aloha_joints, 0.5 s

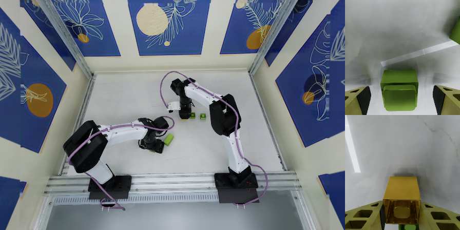R joints 33 130 108 -69 0 -56, 365 -76 40, -3 -2 -100, 100 -2 -3, 30. L joints -49 96 52 -47 1 -31, 171 105 18, -2 0 -100, -31 -95 0, 63. Camera -113 -5 851, 51 0 -86, -2 -100 -1
[-0.853, 1.667, 0.913, -0.823, 0.015, -0.542, 0.68, 0.574, 2.274, 1.879, -1.211, 0.003, -0.985, 0.32]

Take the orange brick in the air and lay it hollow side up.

[-0.858, 1.671, 0.918, -0.836, 0.005, -0.554, 0.64, 0.573, 2.270, 1.874, -1.188, -0.002, -0.995, 0.30]
